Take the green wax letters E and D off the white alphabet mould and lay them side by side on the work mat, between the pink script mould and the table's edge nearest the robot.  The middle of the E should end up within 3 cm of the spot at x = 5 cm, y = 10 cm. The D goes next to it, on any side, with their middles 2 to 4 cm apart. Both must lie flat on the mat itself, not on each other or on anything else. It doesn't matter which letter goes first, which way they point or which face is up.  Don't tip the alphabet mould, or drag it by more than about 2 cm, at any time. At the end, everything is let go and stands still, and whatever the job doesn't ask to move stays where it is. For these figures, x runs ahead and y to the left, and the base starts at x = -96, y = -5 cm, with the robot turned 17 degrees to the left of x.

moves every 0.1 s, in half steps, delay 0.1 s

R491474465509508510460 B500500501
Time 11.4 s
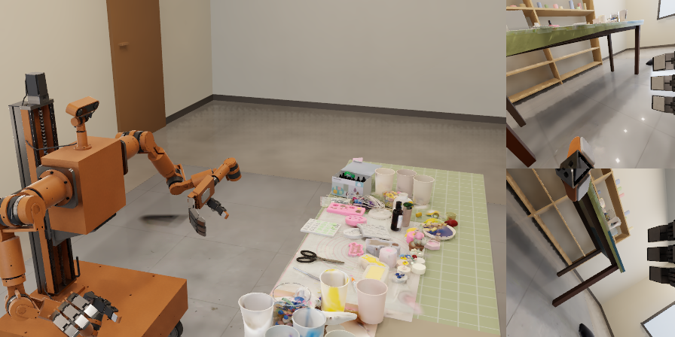C520 R382773623589535471530503595114e293771651 L464771825588536470481469407121e406755879 E500521

R478452429517518520460
R473442421519518521460
R474440418517518522460
R477444419517518522508
R475442420519518521494
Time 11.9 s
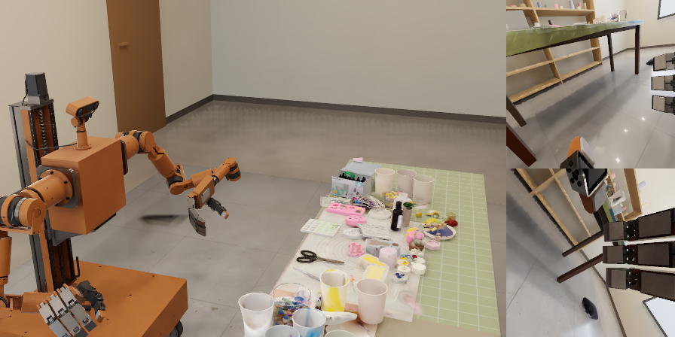C520 R376757602575556464547495588026e280767643 L464771825588536470481469407121e406755879 E500521

R475444420519520521500
R477442419519520521500
R477444419519518521500
R477440419519518521500
R476442417519520521500
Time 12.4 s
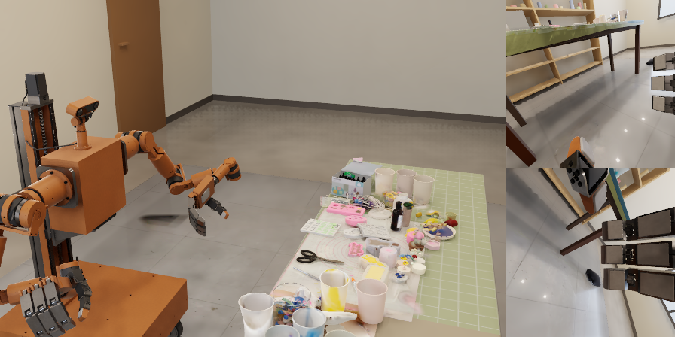C520 R370742581554576464564491577028e277763640 L464771825588536470481469407121e405754879 E500521

R478444419519518519500e532496534
R478442419519518519500e556496619
R478444417519524521500
R486468456515510514500e548462558
R488462456514506510500e543456518 L500506500
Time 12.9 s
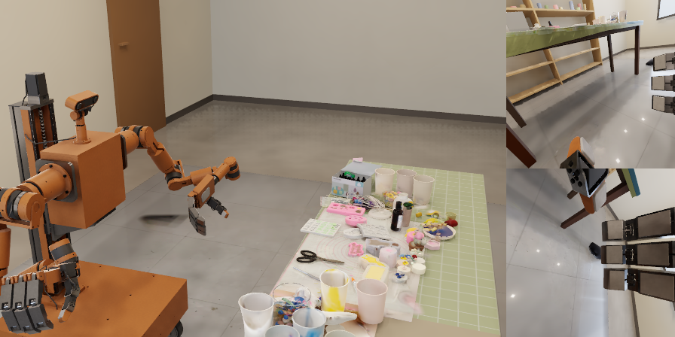C520 R364727561536588468577492564028e292761650 L464769825588536470481469407121e404748879 E500521

R478450431519516519500 L498512501
R478438419521520521500 L498516501
R480434416519518519500 L498518501
R482440418518518517500e613474401 L498522501
R480438418518520517500 L498518501
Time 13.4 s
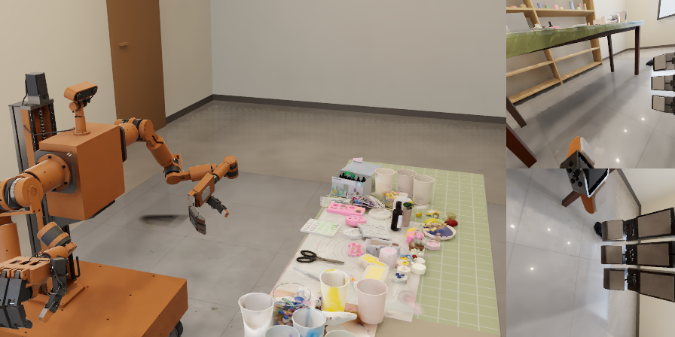C520 R359714543514597480586498550028e313753642 L464769825588536470481469407121e402742880 E500521

R480436418518518517500 L500512500
R480438416521518519500 L500508500
R480438416521520519500
R478436417519520519500e570410409
R487464454510512512500e531446444
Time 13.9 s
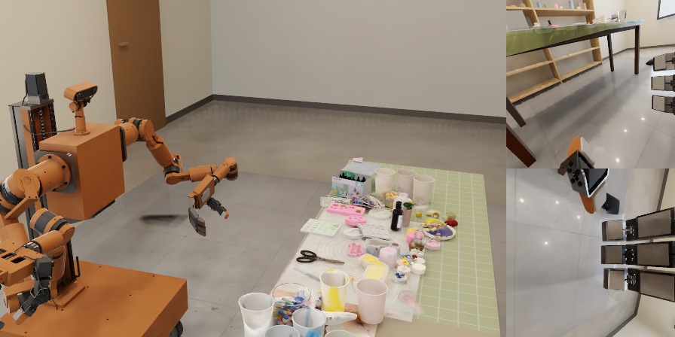C520 R352697518492600499594508533028e338737617 L464771825588536470481469407121e402742880 E500521

R496488489
hold
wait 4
B504504506
B507507511
B510511516
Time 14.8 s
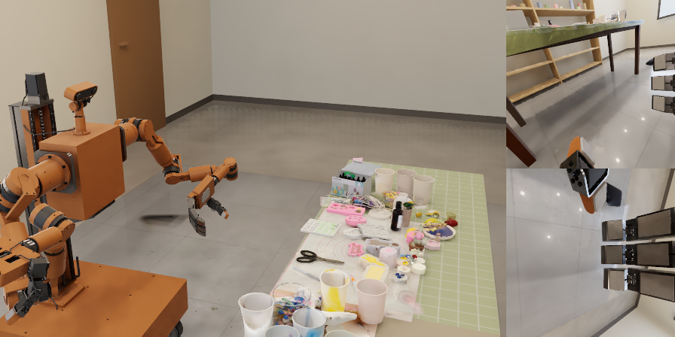C520 R352695517491600500595509531028e343732611 L464771825588536470481469407121e401742880 E500521

B513514518
B514515520
B514515520
B514515520
B514514521
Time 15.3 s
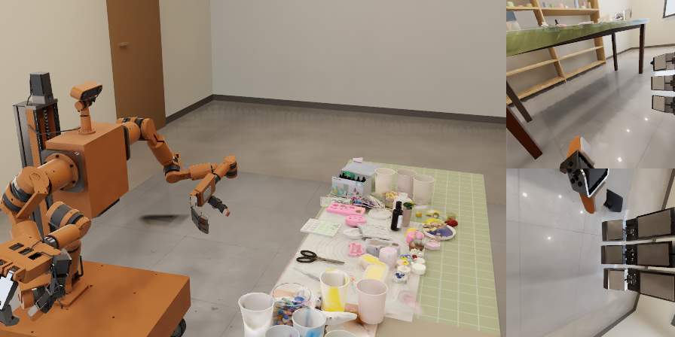C520 R366695521491600500593509535028e352732614 L466771833589536473484469406121e401742886 E500521

B514514521
B514514521
B514515521
B514515521
B514515521
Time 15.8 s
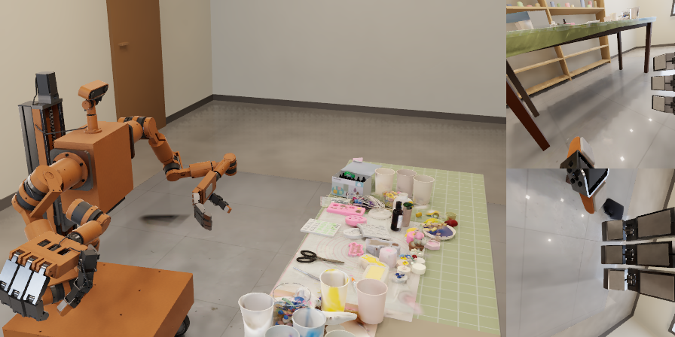C520 R383695526491600499592509539028e365732619 L468771843590536478489469406121e401742892 E500521

B514515521
B514514521
B514514521
B514514521
B514515521
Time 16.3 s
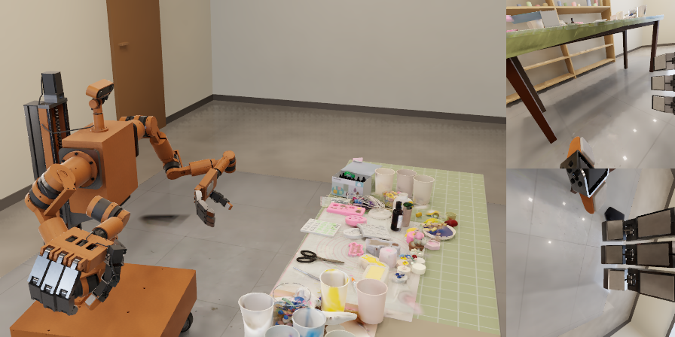C520 R397695531491600499590509543028e375732624 L469771851591536481493469405121e400742898 E500521

B514515521
B514515521
B514515521
B514514521
B514514521
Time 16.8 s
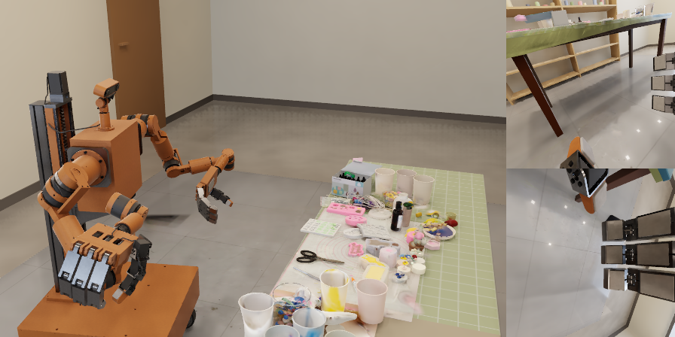C520 R412695538491600498588509547028e386732629 L470771861592536485497469405121e399742904 E500521

B514514521
B514514521
B514514521
B514515521
B514515521
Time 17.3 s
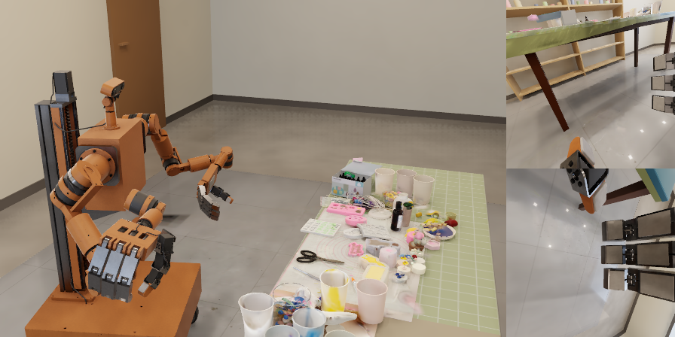C520 R429695546491600498586509551028e398732635 L470771871593536490502469405121e397742911 E500521

B514515521
B514514521
B514514521
B514514521
B514514521
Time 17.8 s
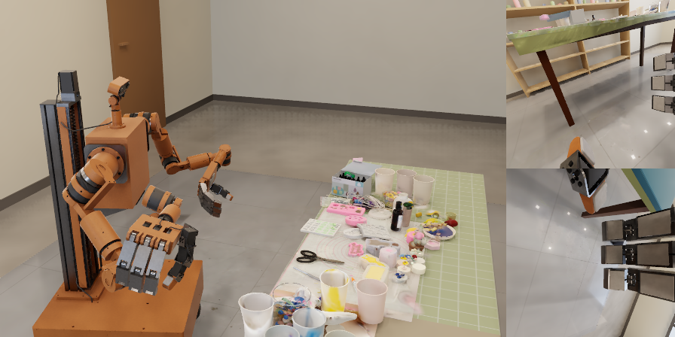C520 R443695553491600498583509555028e409732642 L470771880593536494506469405121e395742917 E500521

B514514521
B514514521
B514514521
B514514521
B514514521
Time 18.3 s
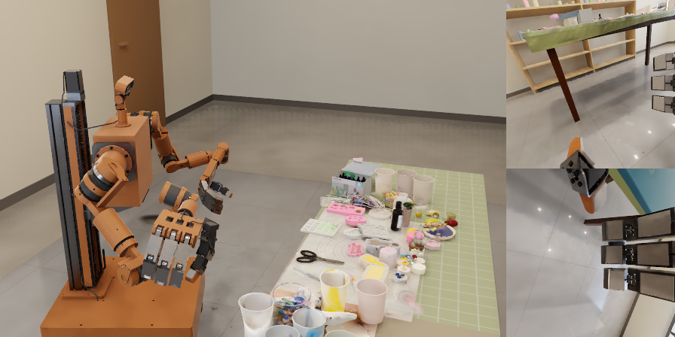C520 R457695562491600497581509558028e419732649 L470771890593536498510469405121e393742923 E500521

B514514521
B514514521
B514514521
B514514521
B514515521
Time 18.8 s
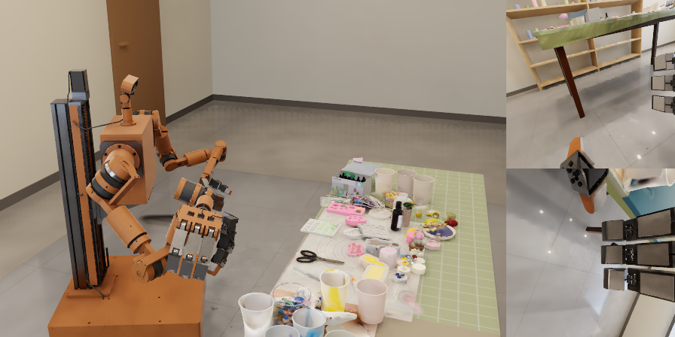C520 R471695571491600497578509562028e429732656 L469771899593536502514469406121e391742929 E500521

B514515521
B514514521
B514514521
B514514521
B514514521
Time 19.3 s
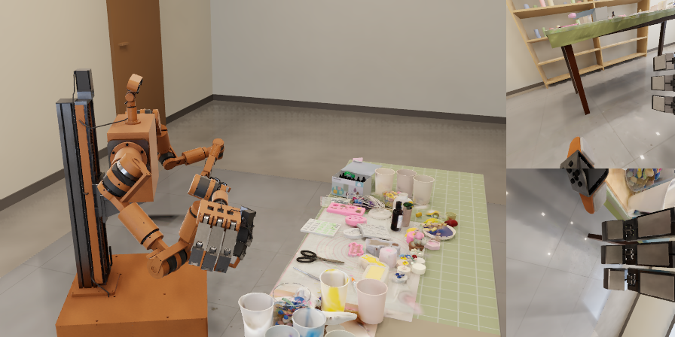C520 R485695581491600496575509565028e439732664 L467771909593536507519469407121e388742935 E500521

B514514521
B514514521
B514514521
B514514521
B514514521
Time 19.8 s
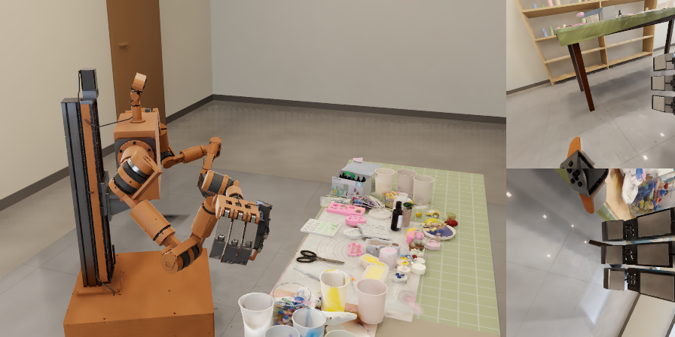C520 R498695591492600496572509569028e448732672 L466771918593536511523469408121e386742940 E500521

B514514521
B514514521
B515514521
B515514521
B515514521
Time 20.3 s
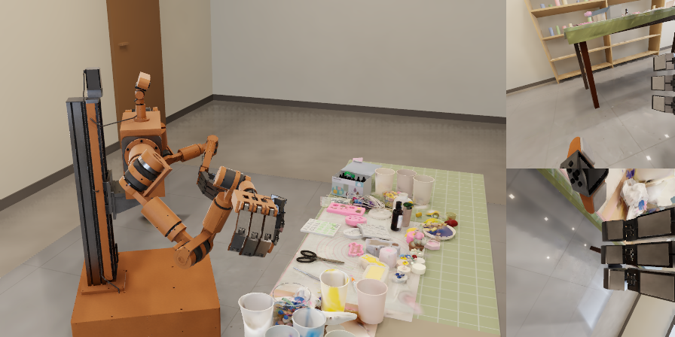C520 R510695602492600496569509572028e457732681 L464771927592536515527469409121e382742946 E500521

B514514521
B514514521
B514514521
B514514521
B514514521
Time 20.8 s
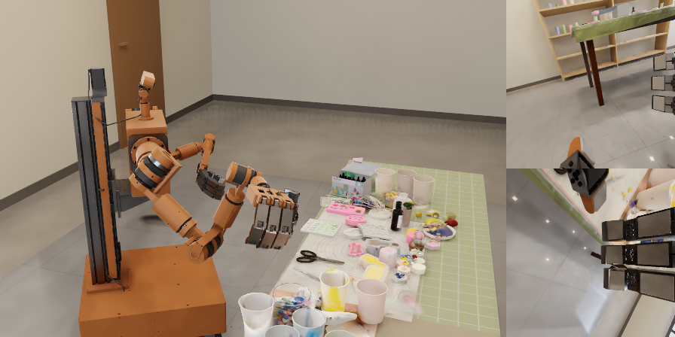C520 R522695614492600495566509575028e465732690 L461771936591536519531469410121e379742951 E500521

B514513521
B514513521
B514513521
B514514521
B514514522
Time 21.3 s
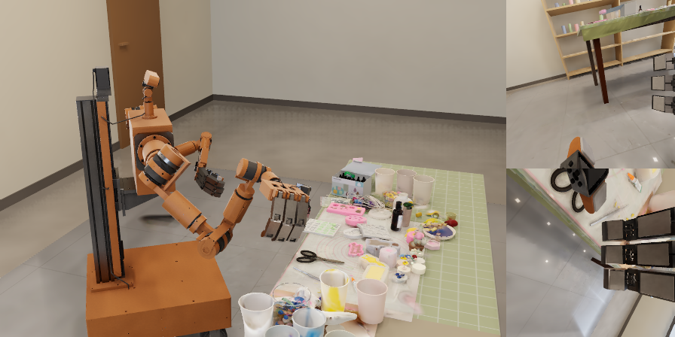C520 R533695625492600495562509578028e473732699 L458771945590536523535469412121e376742956 E500521

B514514521
B514514521
B514514521
B514514521
B514513521
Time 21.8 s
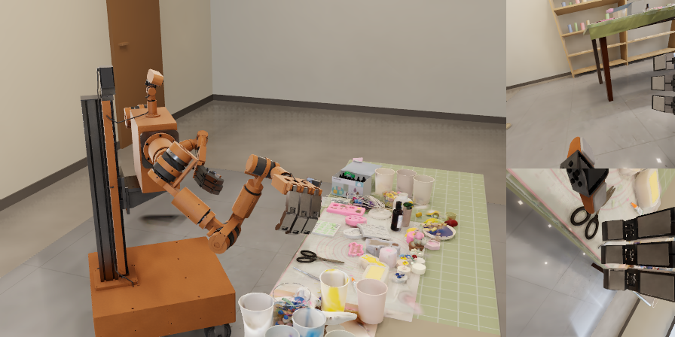C520 R544695638493600495559509581028e481732709 L455771954589536527539469413121e372742962 E500521

B514513521
B514513521
B514514521
B514514521
B514514521
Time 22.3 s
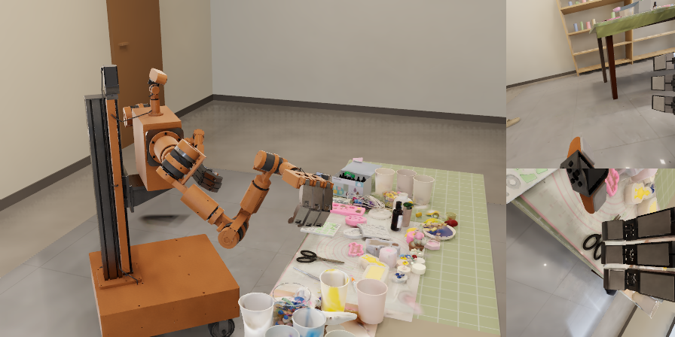C520 R555695651493600494555509583028e488732719 L451771962588536531543469415121e368742966 E500521

B514514521
B514513521
B514513521
B514513521
B514513521
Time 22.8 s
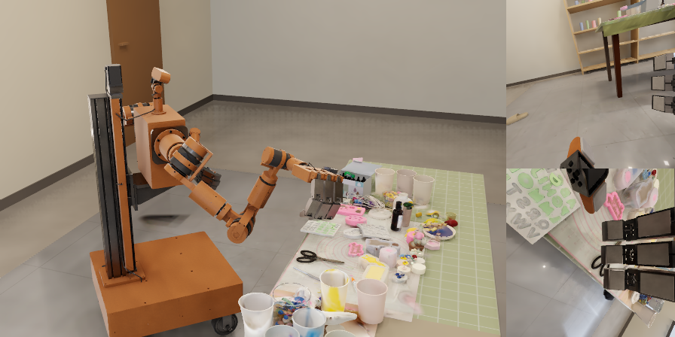C520 R564695664493600494551509585028e495732729 L447771971586536535547469417121e363742971 E500521

B511510516
B508506511
B505503507
hold
hold
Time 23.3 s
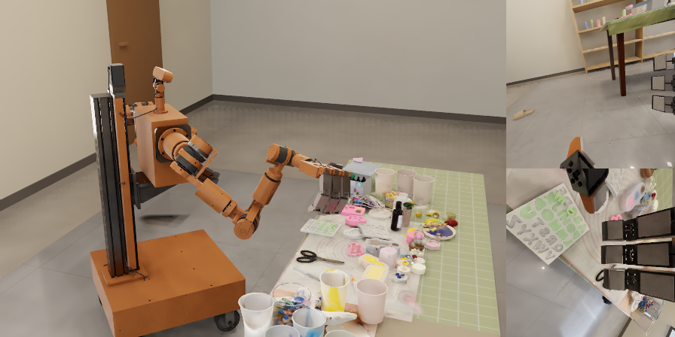C520 R570695673493600494549509587028e498733735 L443771976585536538549469418121e360742974 E500521

hold
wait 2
R501528507e482516500
R501584516e450542503
R497594516e444546502
R493550506e471522500
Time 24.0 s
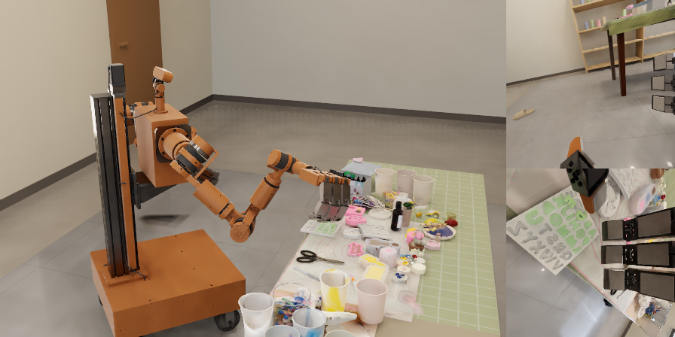C520 R571709676493600495548508587028e493737736 L443771976585536538549469419121e360742974 E500521

R496510500
hold
hold
hold
R501500498500510500500
R502500496500520500500
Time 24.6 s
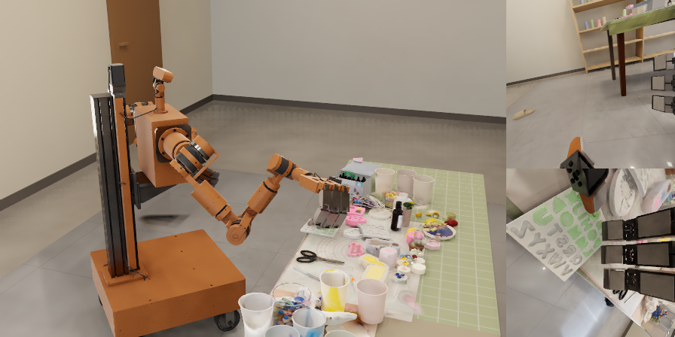C520 R570710675493600494551509586028e491739736 L444771976585536538549469418121e360742974 E500521

R500500500500500500500
R500500500500500500500
R503502499500506500500
hold
hold
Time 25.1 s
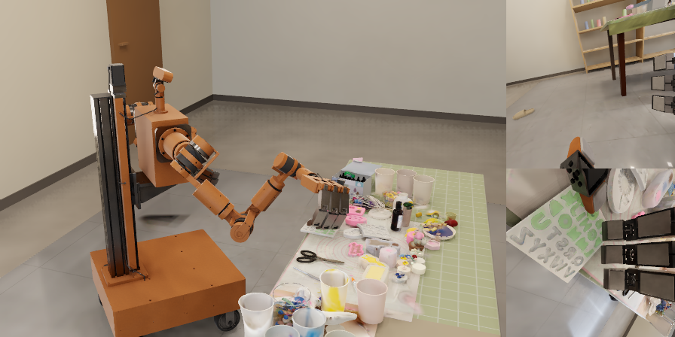C520 R571710675492600495555509583028e493738738 L443771976585536538549469419121e360742974 E500521

hold
R500500500
R500504500500498500500
R500504500
R500504500500496500500
R500504500
R502504501500496500500
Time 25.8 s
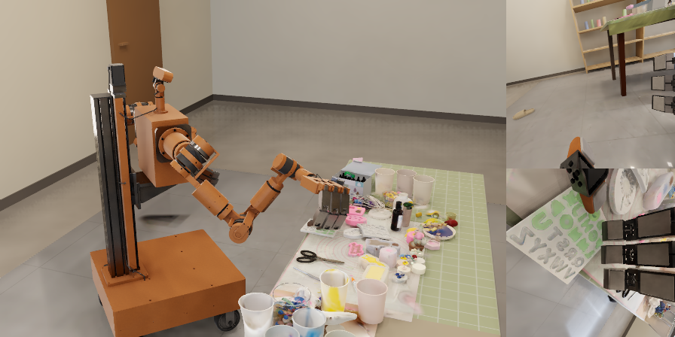C520 R571711676492600494553509584028e492739738 L443771976585536538549469419121e360742974 E500521

R502504501
R500504500
R500506500500496500500
R500506500
R500500500
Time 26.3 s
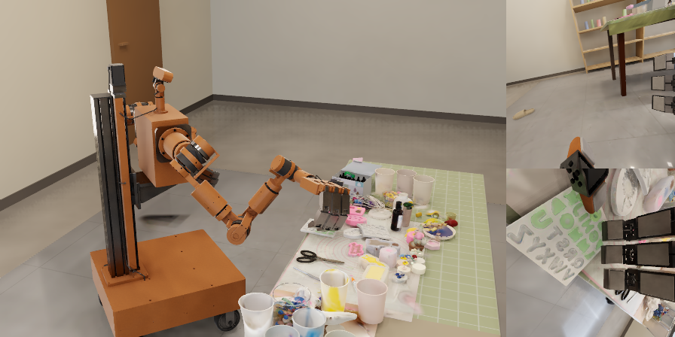C520 R571712676493600493550509586028e490740737 L443771976585536538549469419121e360742974 E500521

R500500500
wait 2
R495500496500506500500
R493500492500512500500
R488500488499524502500
R485500484499534502500
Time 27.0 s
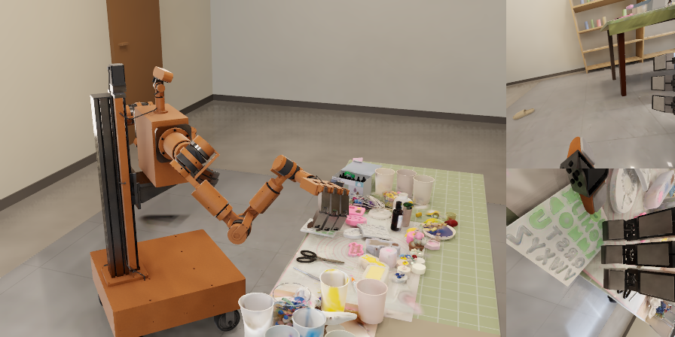C520 R570712674494600494558509581028e492739737 L443771976585536538549469419121e360742974 E500521

R486498478501522503500
R487496476501506503500
R488498474
R490500475
R490500475
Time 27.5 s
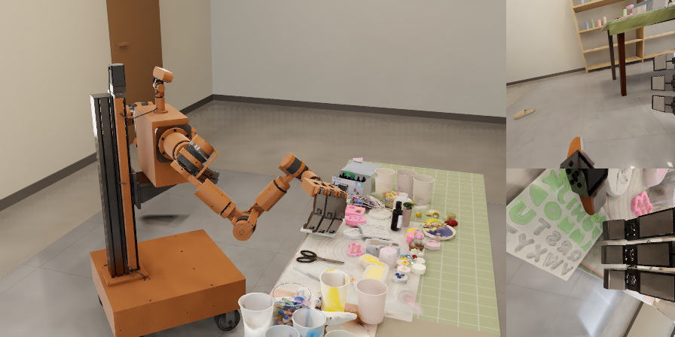C520 R568712669491600495565509575028e496736738 L443771976585536538549469419121e360742974 E500521

R490500475
R493500486
R494500488500504500500
R492500485500508500500
R493498488500508500500
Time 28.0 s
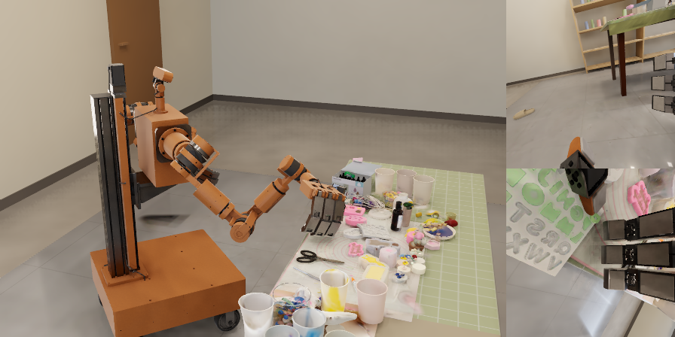C520 R565712664492600496567509573028e495736735 L443771976585536538549469419121e360742974 E500521

R494498488
R493498486
R492500485
R494502488
R498500490507498508500
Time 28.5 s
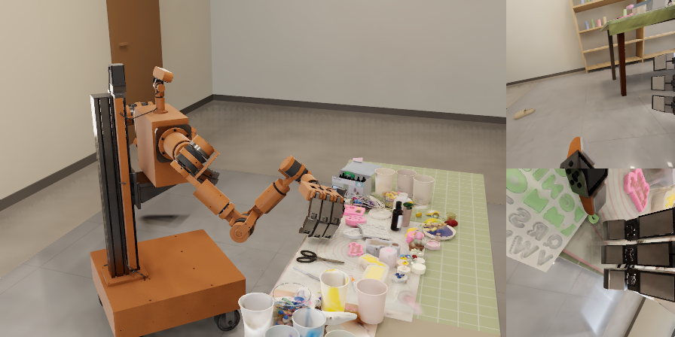C520 R564712661492600496569509572028e496735734 L443771976585536538549469419121e360742974 E500521

R498498490516498514500
R501498494513500510500
R503496495511500510500
R502498492513498510500
R502498492513498510500
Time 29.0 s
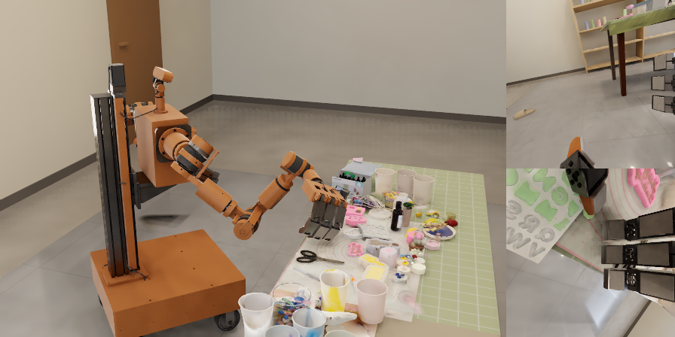C520 R563712658480598507567508574028e500730734 L443771976585536538549469419121e360742974 E500521

R500500496506500505500
R502502496505500504500
R502504496506500507500
R502506496506500505500
R500506496506498505500
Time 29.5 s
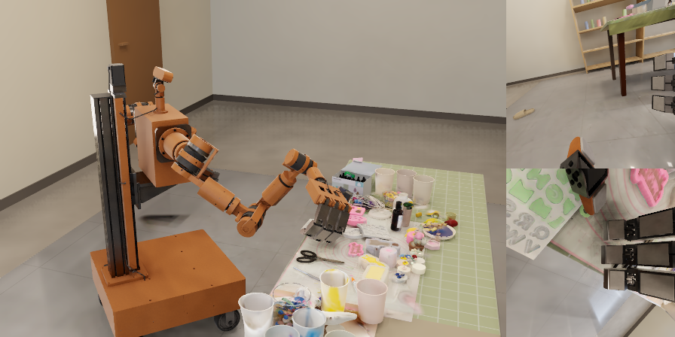C520 R563713657474596513566508574028e504726734 L443771976585536538549469419121e360742974 E500521

R502504496505498504500
R502504496505500504500
hold
R501502498503500504500
R502502496504498506500
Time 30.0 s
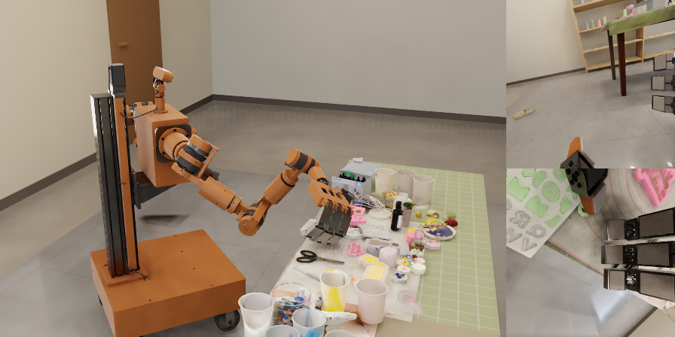C520 R564714656470594516565508575028e506724733 L443771976585536538549469419121e360742974 E500521

R502500496506498505500
R502502496506500505500
R504502495505500504500
R504500495504500506500
R502500496506500507500
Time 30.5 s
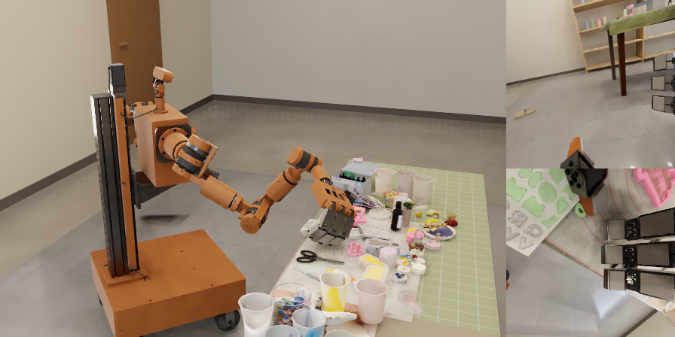C520 R564714655465591520564509576028e508721733 L443771976585536538549469419121e360742974 E500521

hold
hold
hold
R500500500
hold
hold
R500498500
R499496502
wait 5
R496500503
R495498506
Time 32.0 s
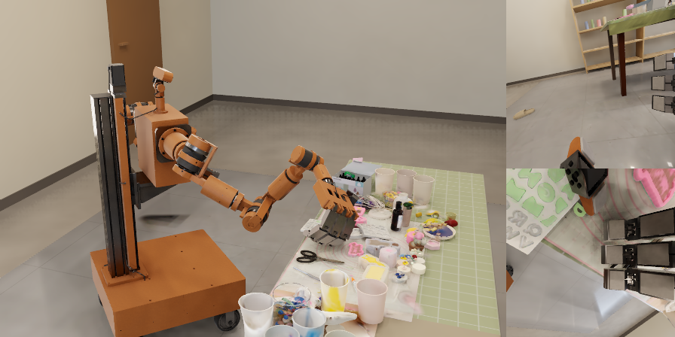C520 R564714655463590522564508576028e509719733 L443771976585536538549469419121e360742974 E500521

R494498508
R493498510
R492498507
R491500505
R488500506
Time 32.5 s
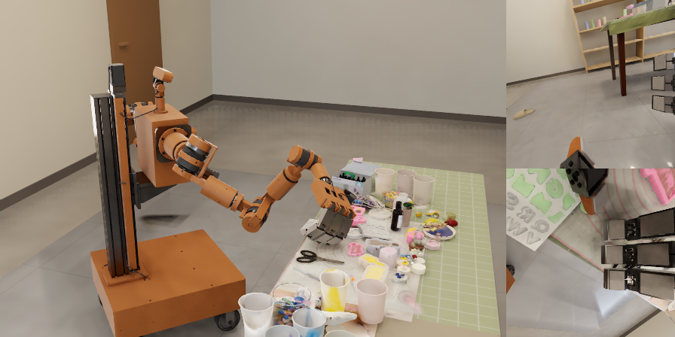C520 R562713657463590522564508576028e508720733 L443771976585536538549469419121e360742974 E500521

R488500506
R489500499e490510489
R487498494e490510484
R486498493
R486500493
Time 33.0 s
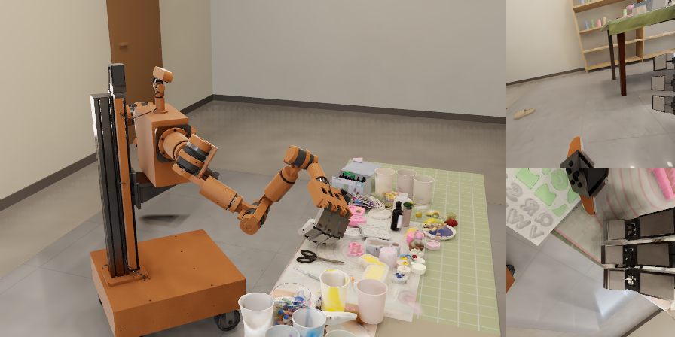C520 R559713657463590522564508576028e507722732 L443771976585536538549469419121e360742974 E500521

R486500491
R486500491
R486498493
R486498493
R486500493
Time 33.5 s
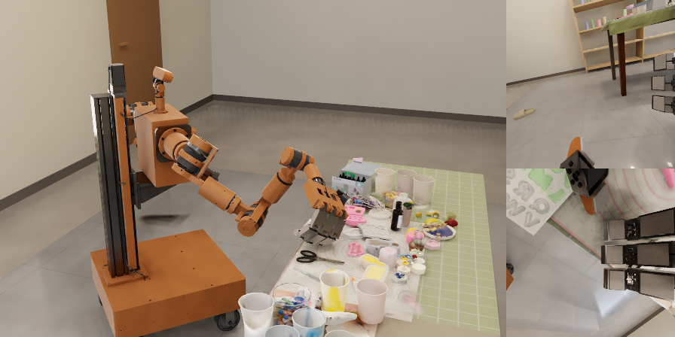C520 R556713655464591522564507576028e505724730 L443771976585536538549469419121e360742974 E500521

R486500493
R486500493
R486500491
R495490496489500490500
R502482501481500480500
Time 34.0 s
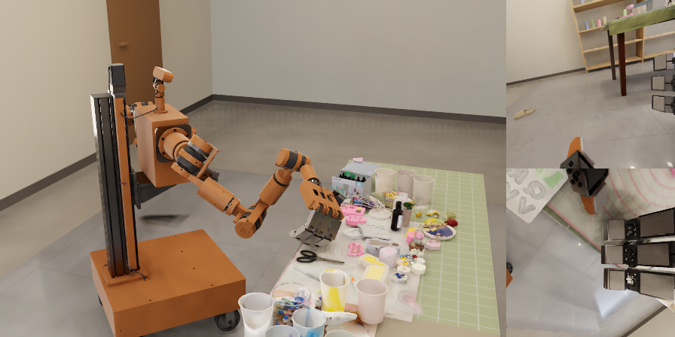C520 R552713654466592520565507576028e502727729 L443771976585536538549469419121e360742974 E500521

R506488507486490482500
R506496510491480487500
R506500510494482490500
R505502509494484493500
R506502510495482491500
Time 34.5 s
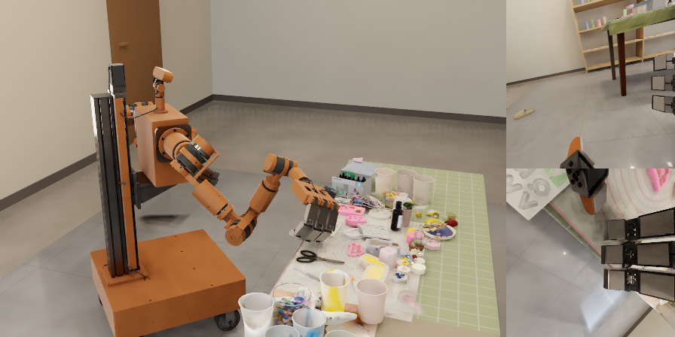C520 R554712656477597507556507583028e493735728 L443771976585536538549469419121e360742974 E500521

R506500507495484491500
R506500507494488493500
R504500506496488494500
R504500506496488494500
R504500506495490496500
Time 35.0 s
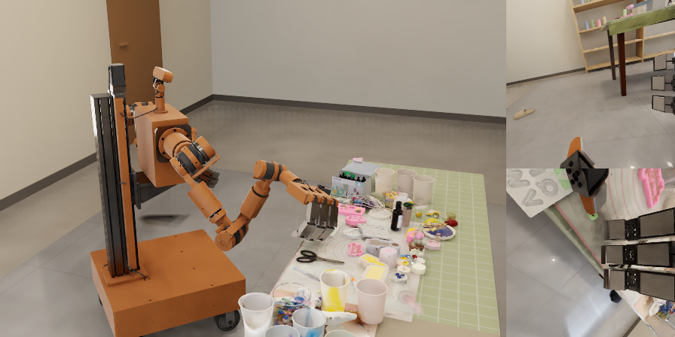C520 R555712658483599500545507589028e485740726 L443771976585536538549469419121e360742974 E500521

R502500505497490496500
R503500504498492495500
R503500504498492495500
R501498503497494496500
R503498504497494496500
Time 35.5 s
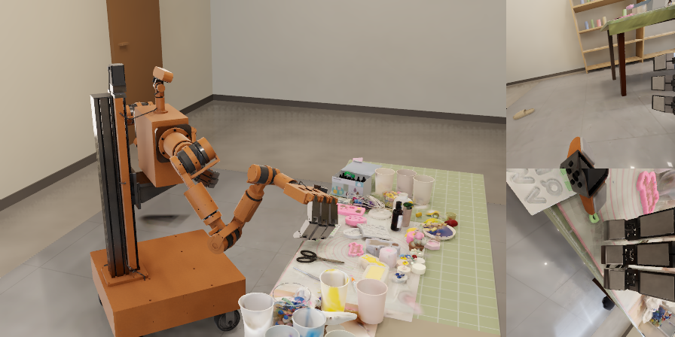C520 R555712659487599497539508592028e479743724 L443771976585536538549469419121e360742974 E500521

R503500504497494496500
R503500504497492496500e474504479
R503498504497492496500e473504478
R503498504497492496500
R503498504497492496500
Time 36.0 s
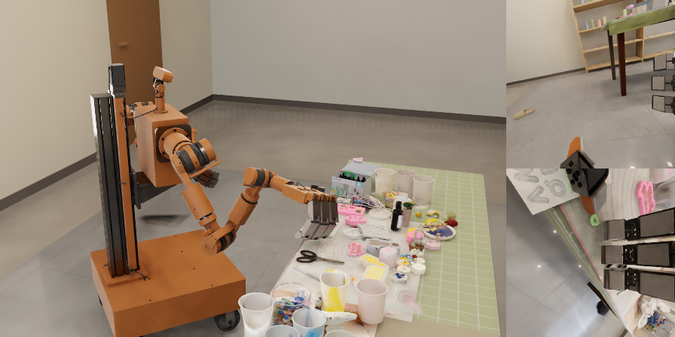C520 R556712660491599494533509594028e473745720 L443771976585536538549469419121e360742974 E500521

R503500504497492496500
R503500504497494496500
hold
hold
hold
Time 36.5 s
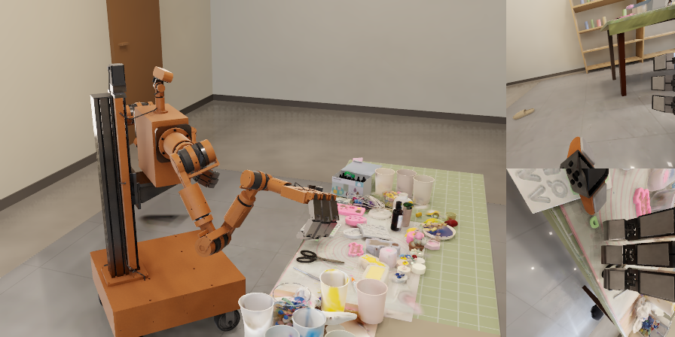C520 R557712660493599492529510595028e469746719 L443771976585536538549469419121e360742974 E500521

hold
R491502496
R483508494
R489510495
R497510496
R499510497
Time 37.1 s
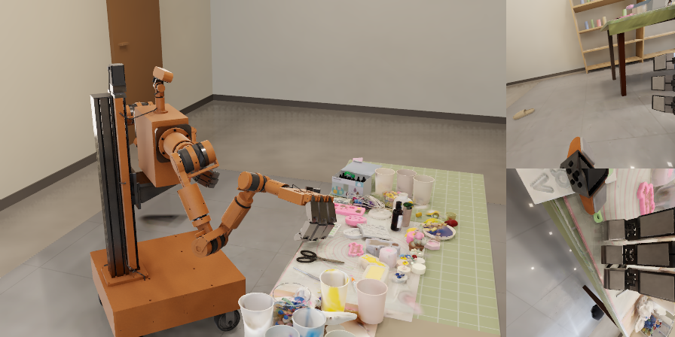C520 R555713659494599492529510595028e466747719 L443771976585536538549469419121e360742974 E500521

R499510497
R500506496
R501502494
R499502493e489498486
R500502491e489496486
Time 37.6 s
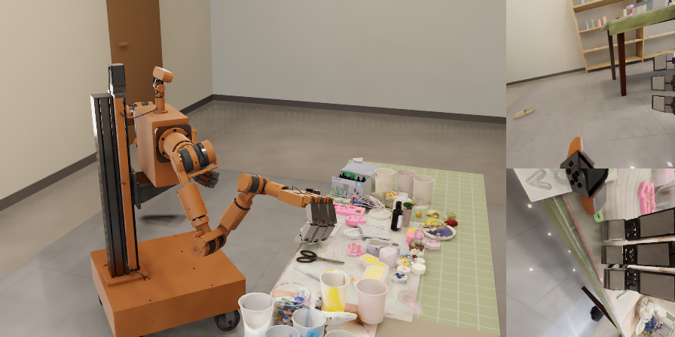C520 R555714659495600492528509595028e464747718 L443771976585536538549469419121e360742974 E500521

R501498485491500500500
R501496478482500500500
R502500477479500503500
R502500477479500503500
R503500475488500503500
